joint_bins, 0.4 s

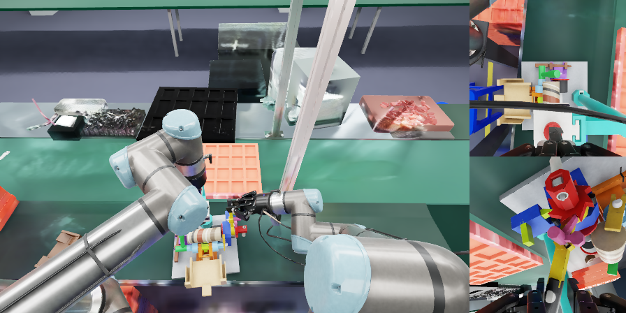R joints 89 -81 136 -163 -29 305, 438 50 164, 17 87 -46, -93 30 22, 30. L joints 44 -108 104 -85 -90 -324, 341 142 329, 0 0 -100, 99 14 0, 1. Camera -59 10 974, 68 4 -73, 5 -100 0

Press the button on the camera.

126 113 134 150 129 86 86 128 128 128 128 128 128 1
